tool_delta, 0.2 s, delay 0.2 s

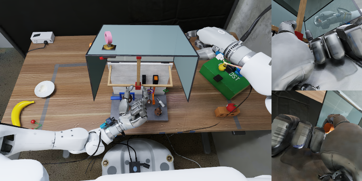R 175 458 446, -41 85 32, -1 35 -94, 0, tips -53 -161 223, -54 -164 223, -28 -145 132, -7 -147 129, 13 -153 122. L 5 571 352, 7 -86 50, 100 3 -7, 29, tips -67 148 218, -67 186 219, -33 152 123, -12 153 120, 8 160 113. Camera 868, 0 86 51, 100 0 0

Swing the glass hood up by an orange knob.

R501511501498500500500t500500500i500500500 L513471466497502502503t500501500i500499500r500500500
